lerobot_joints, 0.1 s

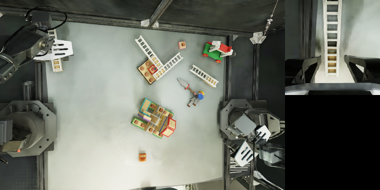R joints 9 -29 35 0 85 60, -37 -270 194, -1 1 -100, -64 76 1, 36. L joints 68 0 42 1 48 -29, 258 369 25, 0 1 -100, 15 -99 0, 49. Camera 144 198 711, -3 -24 -97, 1 -97 24
{"right_j1.pos": 8.7, "right_j2.pos": -29.3, "right_j3.pos": 35.0, "right_j4.pos": -0.3, "right_j5.pos": 84.7, "right_j6.pos": 60.2, "right_grip.pos": 66, "left_j1.pos": 67.6, "left_j2.pos": -0.4, "left_j3.pos": 42.2, "left_j4.pos": 1.3, "left_j5.pos": 48.0, "left_j6.pos": -29.0, "left_grip.pos": 89}

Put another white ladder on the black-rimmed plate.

{"right_j1.pos": 8.7, "right_j2.pos": -29.3, "right_j3.pos": 35.0, "right_j4.pos": -0.3, "right_j5.pos": 84.7, "right_j6.pos": 60.2, "right_grip.pos": 65, "left_j1.pos": 67.6, "left_j2.pos": 0.6, "left_j3.pos": 42.5, "left_j4.pos": 1.1, "left_j5.pos": 47.0, "left_j6.pos": -29.1, "left_grip.pos": 90}
